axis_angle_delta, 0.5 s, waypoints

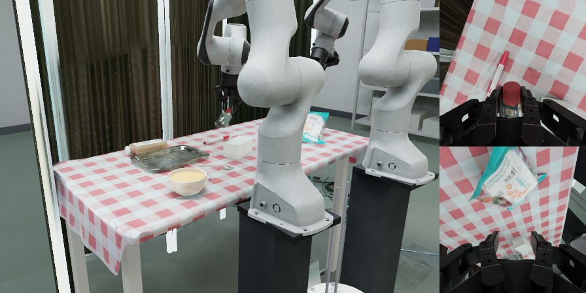R 463 -369 233, -11 56 -82, -96 15 24, 46. L 548 -5 155, 21 -7 -98, -85 -51 -14, 25. Camera -651 904 468, 77 -56 -30, -58 -81 0

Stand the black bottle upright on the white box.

right position: 0.0 0.0 0.0; gripper: 4.6
left position: -4.1 2.3 1.5; rotation: -0.90 -0.31 -0.30 17.7; gripper: 0.0
